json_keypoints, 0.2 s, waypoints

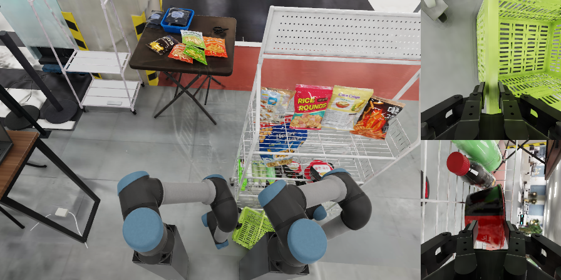R 525 -501 464, 92 21 -32, 32 6 95, 38. L 256 -135 189, -15 -35 -93, -36 -85 38, 17. Camera -165 48 1849, 56 2 -83, 6 -100 2
{"right": {"points": [414.0, -526.0, 502.3, 515.6, -502.6, 436.2, 534.0, -499.1, 491.1]}, "left": {"points": [273.9, -93.0, 299.7, 249.8, -150.3, 195.4, 263.0, -118.9, 181.6]}}

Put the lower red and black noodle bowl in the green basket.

{"right": {"points": [415.3, -529.6, 504.5, 516.9, -507.0, 438.2, 535.3, -503.1, 493.3]}, "left": {"points": [273.8, -93.2, 299.8, 252.7, -143.5, 192.4, 259.9, -126.2, 184.8]}}
